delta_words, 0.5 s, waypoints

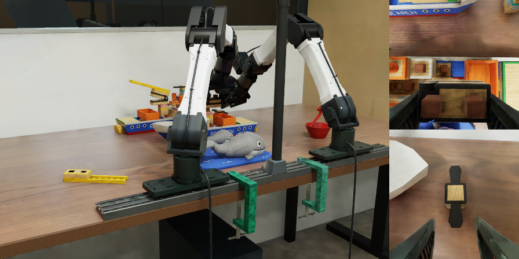R 129 301 1603, -39 72 58, 83 0 56, 43. L 61 250 1404, -22 87 44, 90 0 44, 63. Camera 379, 0 24 97, 100 0 0

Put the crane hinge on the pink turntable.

R close 1 L left 1 down 7 near 3 tipnear 1 close 12
